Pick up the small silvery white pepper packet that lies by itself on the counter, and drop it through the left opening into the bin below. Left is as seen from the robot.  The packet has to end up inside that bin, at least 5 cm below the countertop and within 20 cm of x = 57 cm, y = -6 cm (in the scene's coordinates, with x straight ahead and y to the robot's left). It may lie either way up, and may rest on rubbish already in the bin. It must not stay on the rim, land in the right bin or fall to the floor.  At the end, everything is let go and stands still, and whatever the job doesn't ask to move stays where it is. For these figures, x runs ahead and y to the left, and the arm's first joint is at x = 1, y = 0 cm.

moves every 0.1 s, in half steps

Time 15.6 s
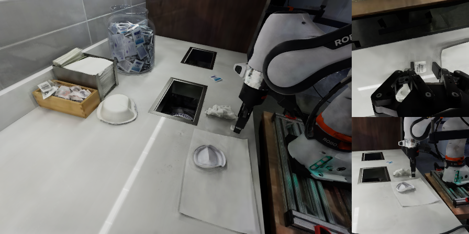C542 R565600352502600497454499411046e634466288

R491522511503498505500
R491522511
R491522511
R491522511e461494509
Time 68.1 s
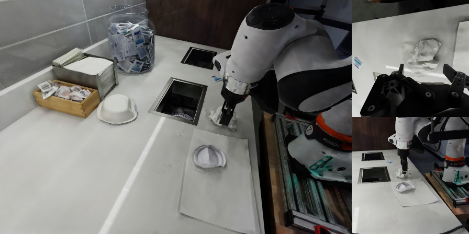C542 R552591361514591538470540414088e629457304

R499540507497496503500
R499538507496496505500
R497532503496496505500
R496530502498496506500
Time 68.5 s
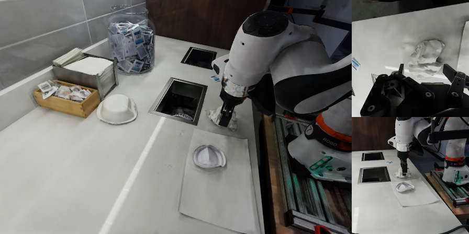C542 R553595363515592538470540413088e625456306

R497530500498496506500
R497528500498496506500
R497528500
R497524497
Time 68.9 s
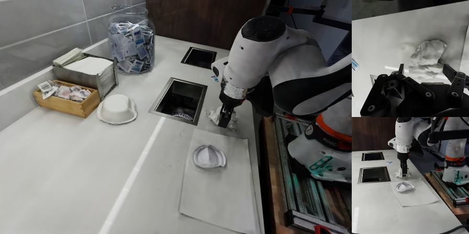C542 R553597364514592538470540413088e622456307

R497524497
R495520496
R497518495
R495514493
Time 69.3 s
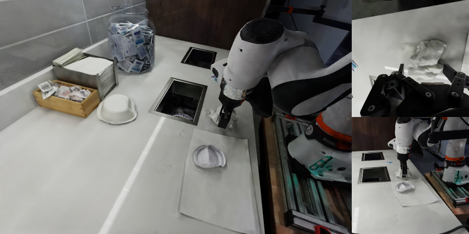C542 R553598364514592537470540413088e621456308

R495514493
R495514493499498504493
R495514493499498504493
R495512493499498504495
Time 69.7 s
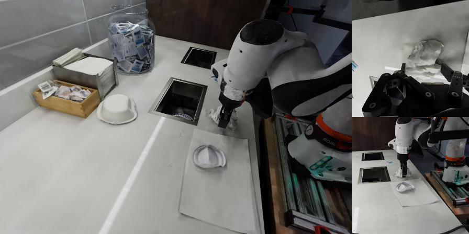C542 R553598364515591538470540414080e621456308

R494512495498496506500
R494512495498496506500
R494512495498496506500
R494512495498496506500
R494512495498496506500
R494512495498496506500
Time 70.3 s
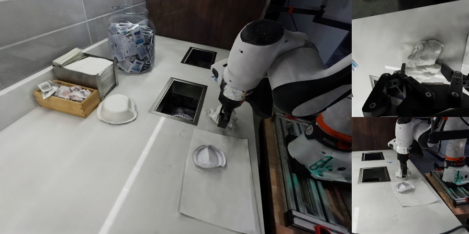C542 R553598364513591538471541414081e621456308

R497512495
R501510493496500502494
R501510493496500502494
R501508493496500502495
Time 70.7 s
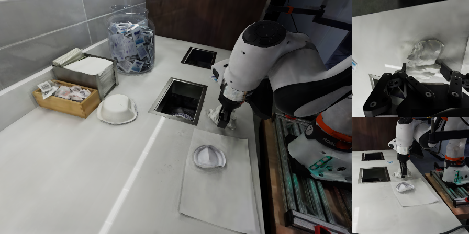C542 R552598364512591539471541413077e621456308

R502508494
R504508493
R504508493
R504508493
R504510493
R504510493
R504510493
R504510493
R504510493494500500460
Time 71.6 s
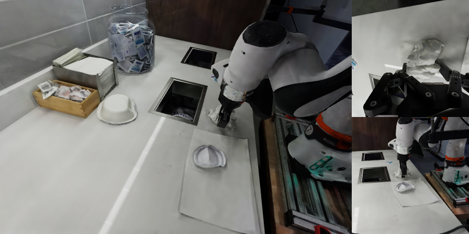C542 R552598365512591539471541413075e621456308

R504510493494500500460
R504510493496500499460
R504510493
R504510493
R504510493
R504510493
R504510493
R504510493
R504510493
R504510493
R504510493
R504510493
R504510493
R504510493
R504510493
R504510493
R501492496
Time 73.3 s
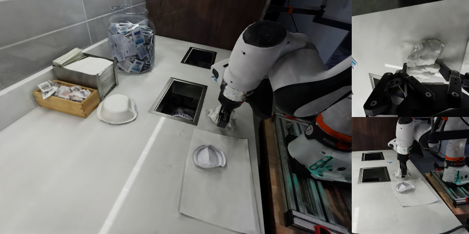C542 R552598365512591539471541413075e621455308

R500474500
R499474502482498503490
R502480501469494505460
R509488502459490505460
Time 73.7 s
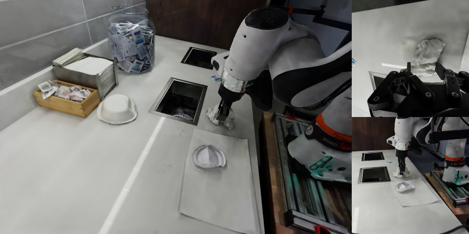C542 R550595366509594534470535411059e624454310

R508498499452488507460
R502500494450486510460
R498502493448486511460
R494502492450484513464
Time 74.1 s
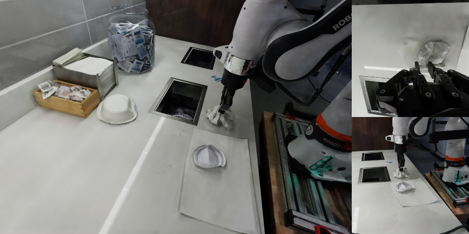C542 R552594369503599510474511404026e627451320

R496506489448484511473
R495504488448484511475
R489498488448484511476
R485494487447482513476
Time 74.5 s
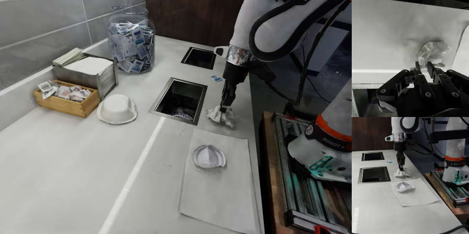C542 R553595370497599488479488403024e626450330

R482492487447482513490
R479490488446482515490
R475488489446484515490
R474492491458488512490
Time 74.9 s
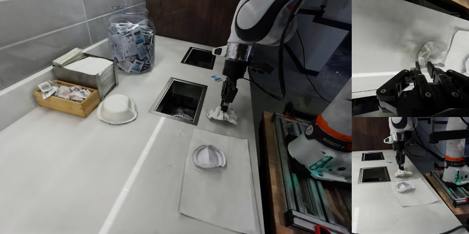C542 R554595370494594466486465407024e622450338

R474496494474492509490
R477500491484494507490
R478498486488494505490
R480494486489496507490
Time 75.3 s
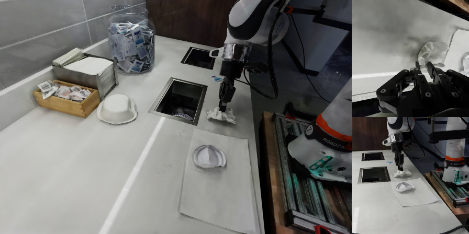C542 R553596370494591460488460409024e619450343

R483496486492496506490
R485496487492496506490
R486496488492496506490
R486496488492496506490
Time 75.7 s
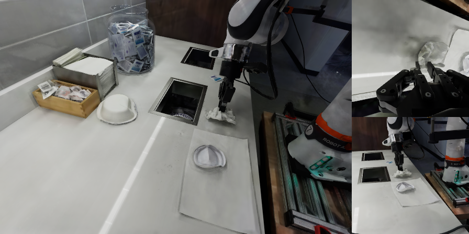C542 R552596370494591460489459409024e619450343

R486496488493496505490
R486496488493498505490
R486496488493498505490
R486496488493498505490
R486496488493498505490
R486496488493498505490
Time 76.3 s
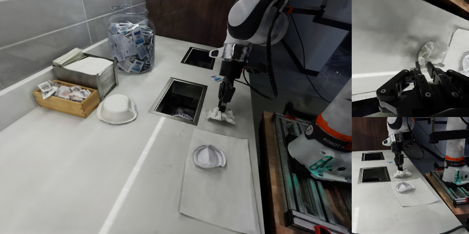C542 R552596370493591459489459410024e619450343

R488496490493496505490
R489494491495496503490
R492494494
R495494496
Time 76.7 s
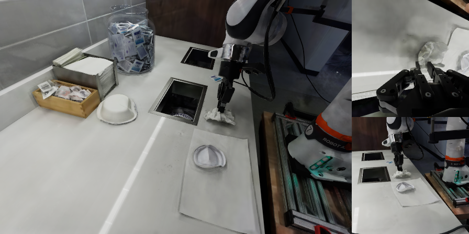C542 R551596369492590458491457410024e618451344

R495494496
R497494497
R497494497
R497494497
R497494497
R498496499
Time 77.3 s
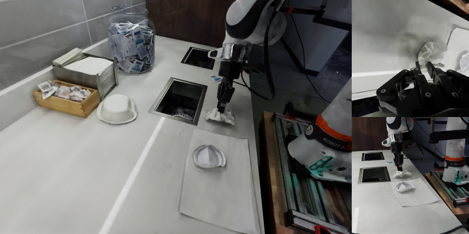C542 R551596369492590457491456411024e618451344

R497496500
hold
hold
R500494503497500500490
R502492507493500502490
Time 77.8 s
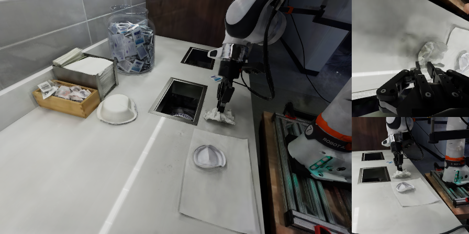C542 R551596368492590456491456411024e618451344

R504492514489498504490
R505496522485496506490
R506500526481496507490
R507502529479496506490
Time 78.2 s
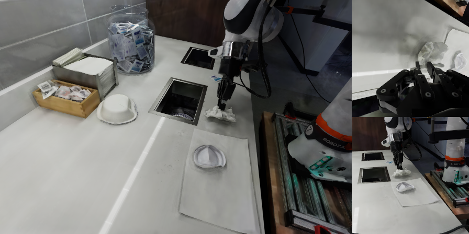C542 R551594370491586449495449414024e617451347

R503504524483498504490
R502508523486498504490
R500508518486498504490
R501506514489498504490
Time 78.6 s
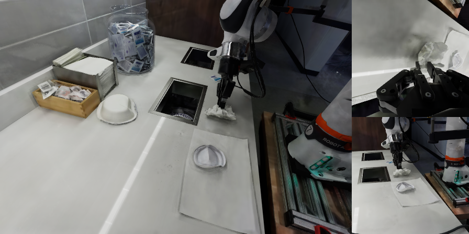C542 R552595373490581443497442418023e614452352

R501506517487498502490
R503506518486498504490
R503504515490498502490
R502504513493498502490
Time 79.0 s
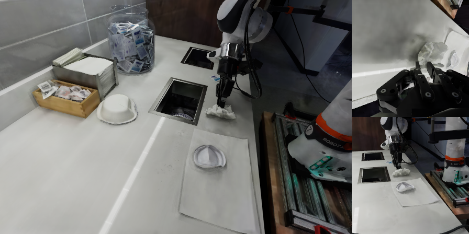C542 R552596375489578438499438422023e612454356

R502502507
hold
R503498503
R503498503
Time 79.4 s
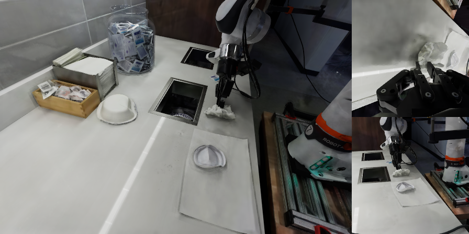C542 R552597375489577437500437422023e611454358

R503498503
hold
hold
hold
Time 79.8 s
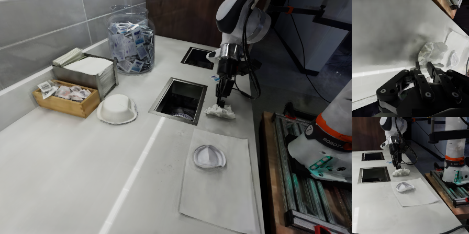C542 R552596375489577437500437423024e611454358

hold
hold
R500500500501500498485
R503504503504500498491
